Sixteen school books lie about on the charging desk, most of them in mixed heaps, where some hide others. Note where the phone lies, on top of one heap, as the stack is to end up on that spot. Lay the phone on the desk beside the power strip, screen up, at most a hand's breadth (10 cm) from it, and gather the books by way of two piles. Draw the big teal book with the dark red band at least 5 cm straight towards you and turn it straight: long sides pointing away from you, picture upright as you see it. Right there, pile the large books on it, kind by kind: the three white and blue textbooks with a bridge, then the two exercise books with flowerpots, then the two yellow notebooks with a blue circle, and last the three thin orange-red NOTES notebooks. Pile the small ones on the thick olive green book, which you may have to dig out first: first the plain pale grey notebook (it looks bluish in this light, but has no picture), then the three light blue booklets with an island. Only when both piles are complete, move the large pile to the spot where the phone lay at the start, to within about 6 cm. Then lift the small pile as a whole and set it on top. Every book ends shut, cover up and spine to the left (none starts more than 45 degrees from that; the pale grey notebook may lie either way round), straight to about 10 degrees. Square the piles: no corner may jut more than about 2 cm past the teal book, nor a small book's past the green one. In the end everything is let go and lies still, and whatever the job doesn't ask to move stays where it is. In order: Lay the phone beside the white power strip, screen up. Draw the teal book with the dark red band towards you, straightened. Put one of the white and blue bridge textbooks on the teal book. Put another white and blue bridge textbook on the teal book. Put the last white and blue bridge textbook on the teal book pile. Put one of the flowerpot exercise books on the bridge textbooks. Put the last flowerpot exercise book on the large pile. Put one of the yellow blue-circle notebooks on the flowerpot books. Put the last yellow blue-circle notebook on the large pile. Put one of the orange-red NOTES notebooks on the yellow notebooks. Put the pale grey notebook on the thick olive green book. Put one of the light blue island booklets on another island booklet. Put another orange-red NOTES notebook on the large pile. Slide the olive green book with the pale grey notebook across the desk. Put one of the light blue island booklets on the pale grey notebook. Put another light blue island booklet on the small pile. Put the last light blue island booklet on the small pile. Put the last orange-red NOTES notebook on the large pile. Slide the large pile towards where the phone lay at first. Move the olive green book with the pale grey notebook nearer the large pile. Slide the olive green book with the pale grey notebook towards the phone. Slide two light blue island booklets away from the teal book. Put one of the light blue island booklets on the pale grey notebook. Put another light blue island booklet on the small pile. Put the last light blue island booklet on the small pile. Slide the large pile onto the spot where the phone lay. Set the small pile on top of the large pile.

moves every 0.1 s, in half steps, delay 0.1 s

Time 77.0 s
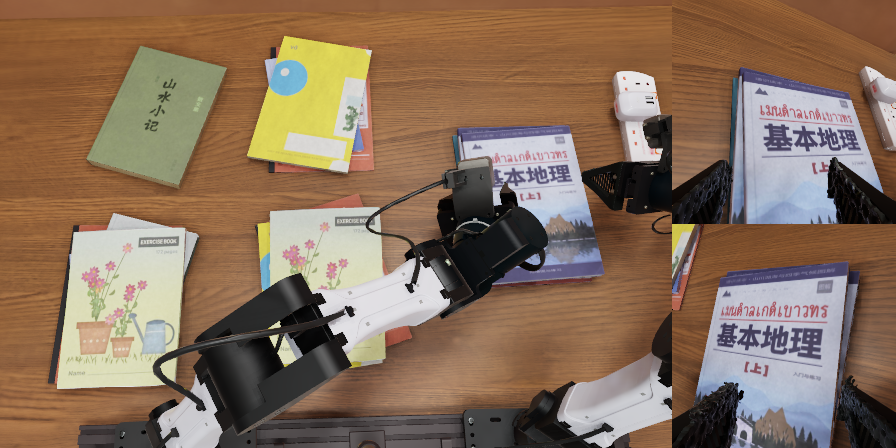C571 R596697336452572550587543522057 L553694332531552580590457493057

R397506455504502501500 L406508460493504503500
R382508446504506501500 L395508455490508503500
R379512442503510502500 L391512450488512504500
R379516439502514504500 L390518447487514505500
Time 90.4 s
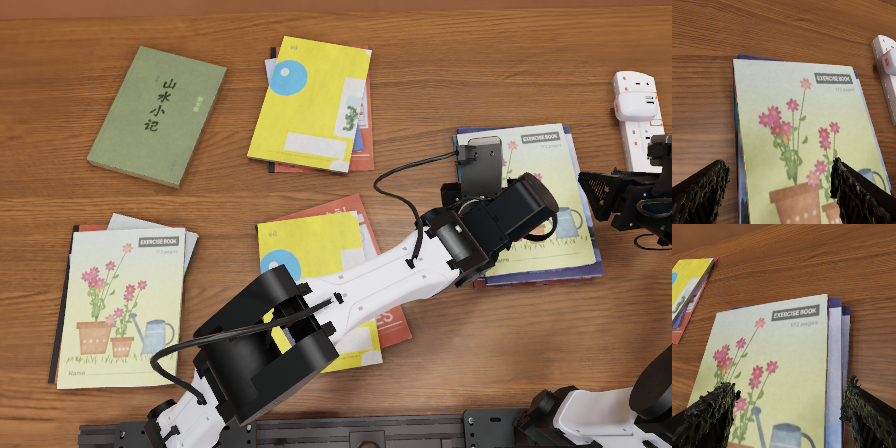C571 R594693337460556572590537522059 L554692333531566568593464492058

R415508474 L417510476
R392518465 L396508471
R380526459487502505500 L382512466502502501500
R381530457479504505500 L379514463
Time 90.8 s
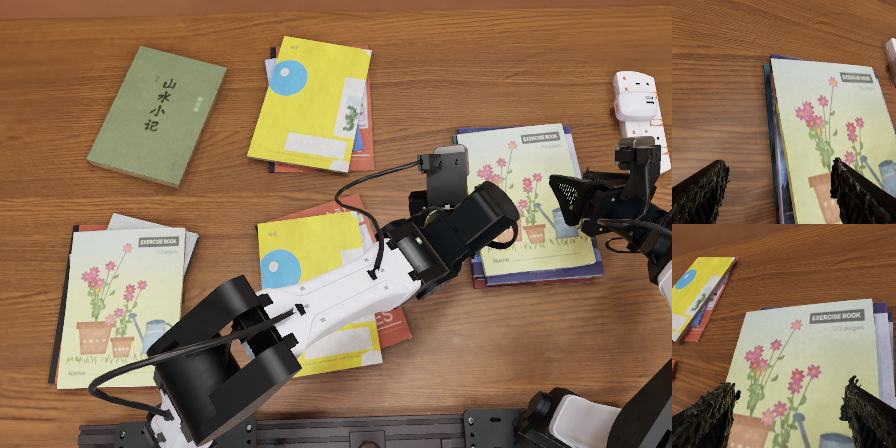C571 R575691333456555571589536527059 L537691329531564570592463493058

R384530457478506504500 L374522460
R387532459477508501500 L374524460499504504500
R391532460476510500500 L377522460
R394534462474512499500 L378524458500506503500
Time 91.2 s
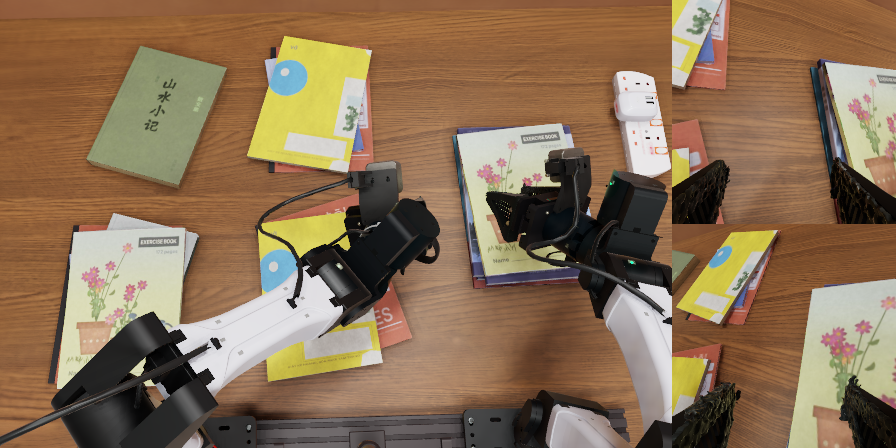C571 R554692327452559565587538530059 L517692324530564571593463494058

R397534462475512497500 L380524459500506503500
R400536461475514497500 L381526457499508504500
R403538461473516496500 L384526457499508504500
R405538465475516494500 L387524455500510503500
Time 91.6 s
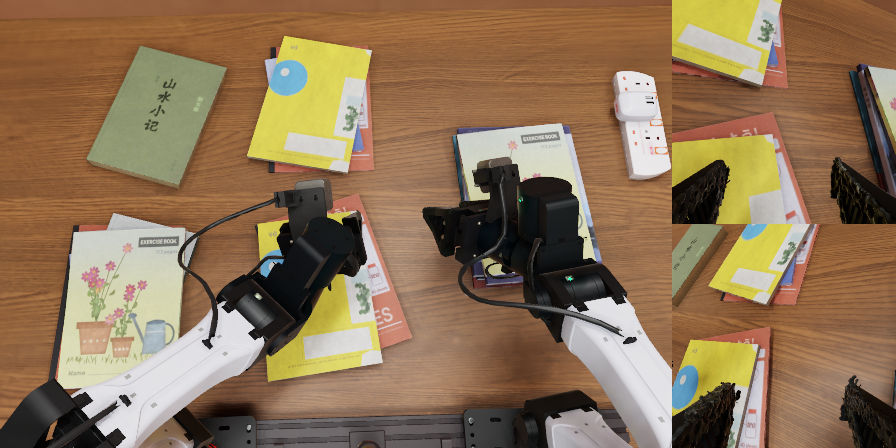C571 R532693320449565556586542530059 L494692320529561574593463495058

R405532472477516494500 L389528453499512504500
R401522481482516495500 L390532452497514505500
R398516482483516496500 L395532451498516503500
R398516482485516494500 L401530450499520502500
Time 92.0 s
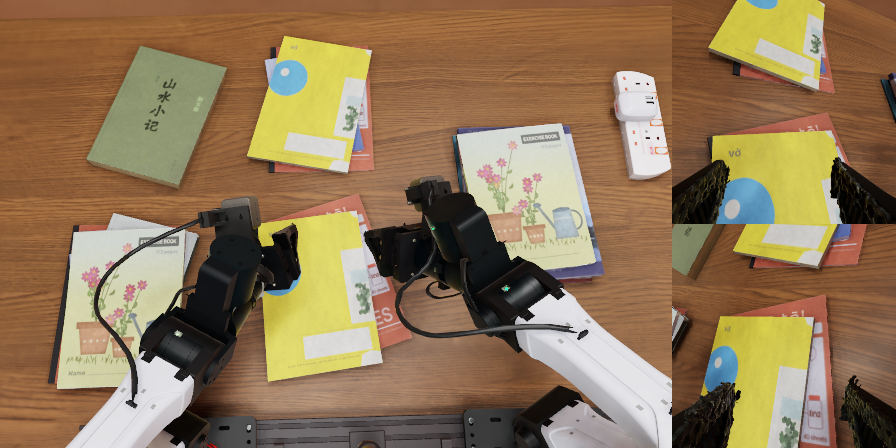C571 R511695313448571547585544527059 L471693314526560576593463498058

R401516484485514494500 L413530450497522500500
R404516486486514495500 L426528453497526500500
R409516487489512495500 L440524457501530498500
R410518485491510496500 L446520459504530498500
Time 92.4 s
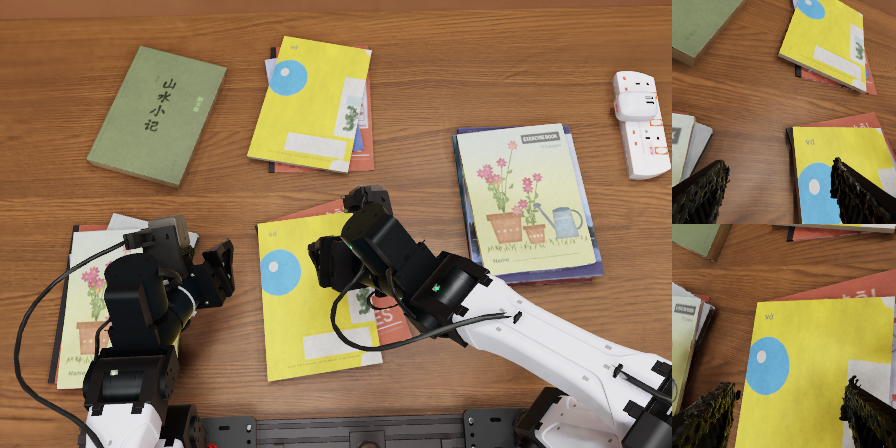C571 R492696308449576540586546523059 L449694309522560577594465501058

R410518485491508496500 L447516460505532496500
R409518483489506495500 L445512466508532496500
R408518481489506495500 L440494477516530499500
R406518480491504496500 L434480485522530503500
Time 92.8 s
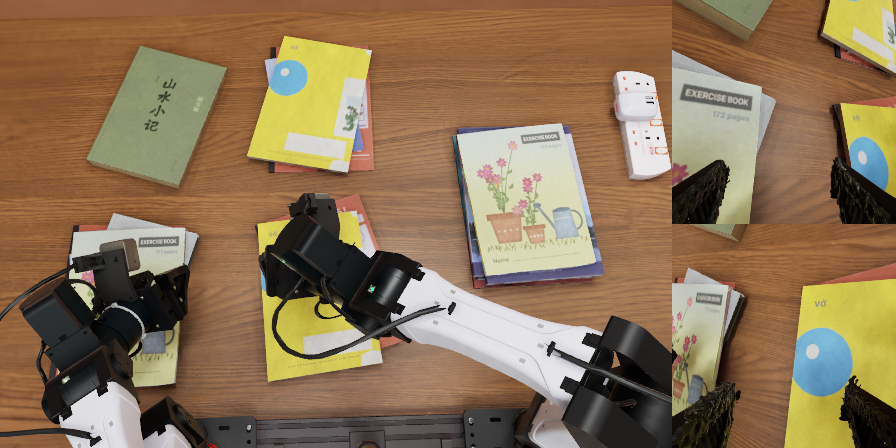C571 R475696303448579534586547521059 L435700301526564572592460503058

R403520481491504496500 L425478489524528507500
R400522478492504494500 L413480488526526508500
R391524477492504494500 L400484486526522511500
R384524474492502494500 L388486485527520517500
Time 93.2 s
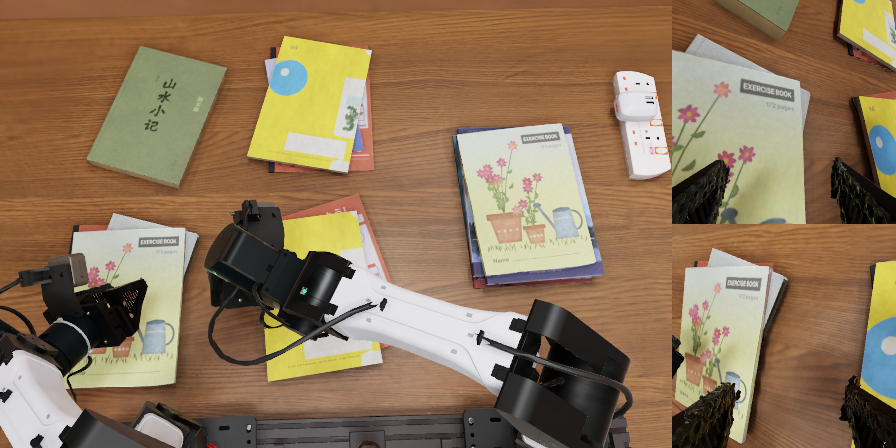C571 R454696298448581527585548519059 L417699295532561572590456497058

R390526476495504497500 L390488486525518517500
R397526479500506497500 L397492486520514517500
R423528485502506494500 L419496490518512513500
R440528492505508493500 L437498492515510510500
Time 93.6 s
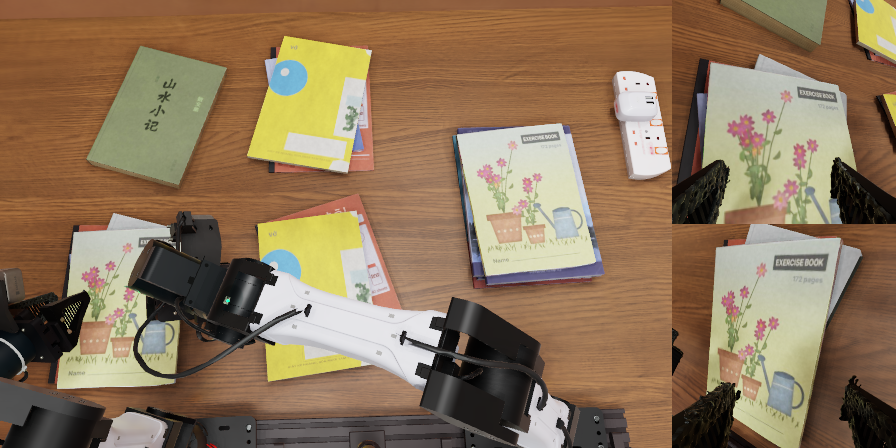C571 R437696293447582523585550518059 L400698292532559574592462491058

R470528501505508493500 L467500499511506505500
R488530506506506495500 L485502504510504503500
R501530508506506492500 L498502506508502499500
R503532510506504492500 L501502506506500495500
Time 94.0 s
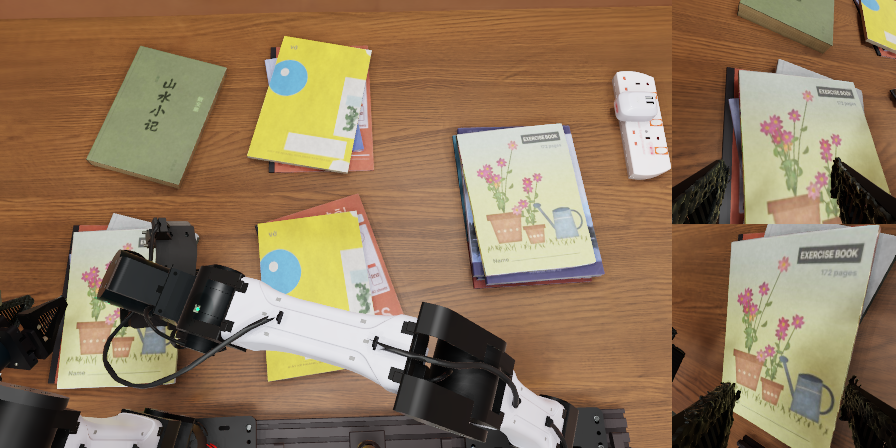C571 R434695292447581524585550517059 L397698291531559574593466488058

R501530508506504492500 L501502506506500495500
R501532508506504492500 L501502506506500495500
R501528506505502493500 L501500506506498495500
R500516503 L499498504505498496500
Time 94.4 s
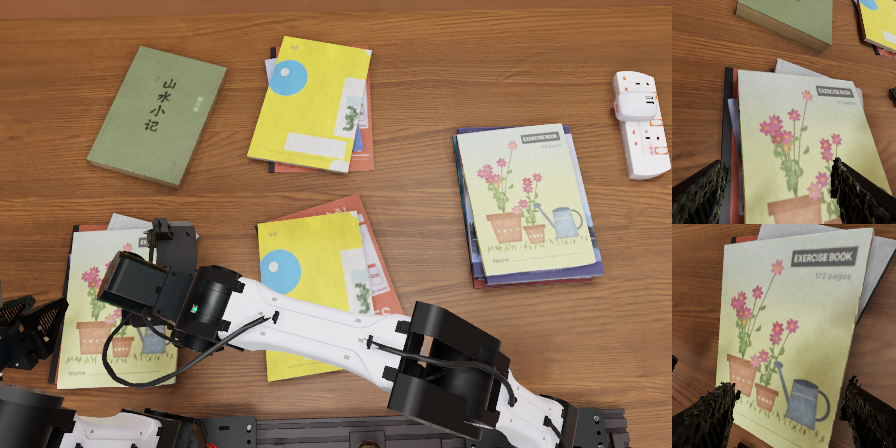C571 R435699293450583526587547516059 L397698292532557575593465487058

R500506500 L499498504
hold
hold
hold
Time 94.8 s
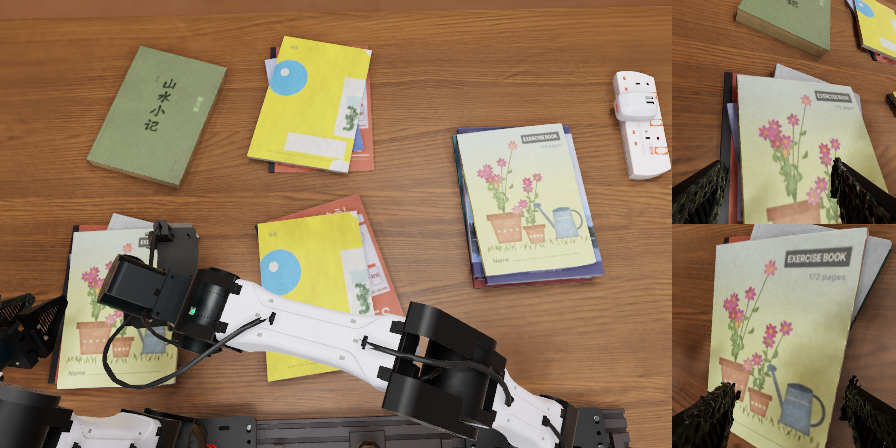C571 R435699293450582527587547516059 L397698292533556576592464487058

hold
R500524503497498500500 L506522492
R501546508496496499500 L512542484
R508572506493496495500 L518562481
R513590502490494490500 L523570482
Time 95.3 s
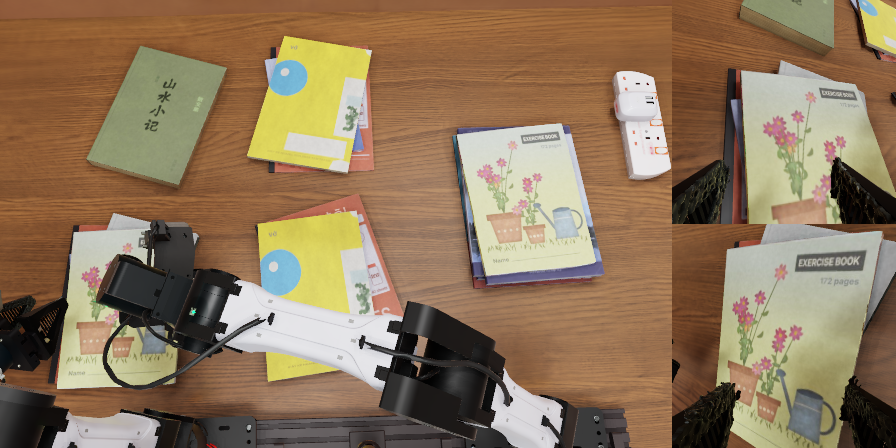C571 R432703293448581527585549517059 L397703291532555577593464488058

R518582503491496491500 L521562488
R515564506493498493500 L517550490
R515544503496498495500 L516536492
R512532504 L515528493
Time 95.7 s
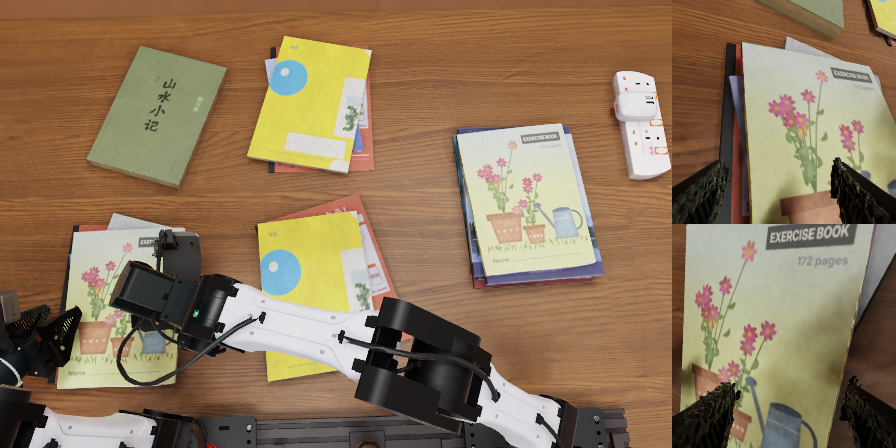C571 R433711294449582525586548517059 L397710290532555577592464487058

R512530504495498497500 L515524493
R513530502495498497500 L515524493
R515528503496498495500 L516520494
R517524504496498495500 L516516494
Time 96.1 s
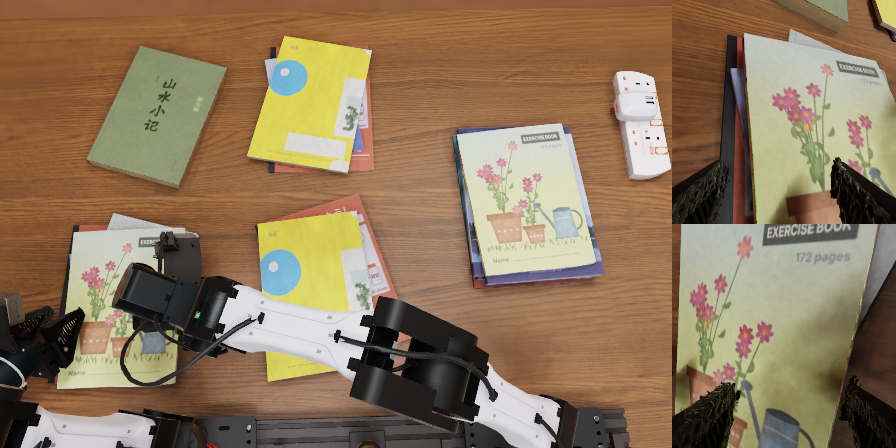C571 R433713293449582525586548518059 L397712290532555577592464487058

R515520503496500495500 L515512493
R515518503496500495500 L515512493
R514518505495500497500 L515512493
R514518505495500497500 L511510495
